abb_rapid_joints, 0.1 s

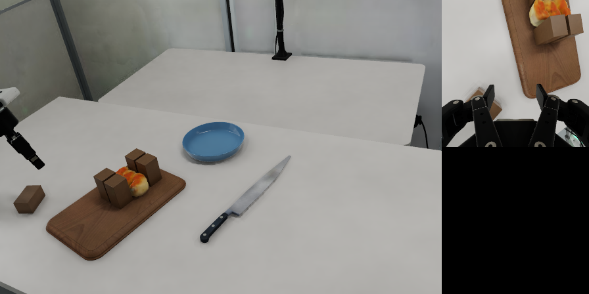R joints 41 9 4 -108 -23 106 74, 454 327 141, 14 -36 -92, -36 -89 29, 65. Camera -18 -619 738, 67 49 -56, 51 -85 -12
MoveAbsJ [40.6,8.9,4.3,-108.2,-23.3,105.7,73.6], vmax, fine, tool0;
g_MoveTo 64.9;

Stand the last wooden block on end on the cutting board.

MoveAbsJ [39.8,-3.6,5.3,-126.1,-19.9,123.9,58.0], vmax, fine, tool0;
g_MoveTo 65.4;
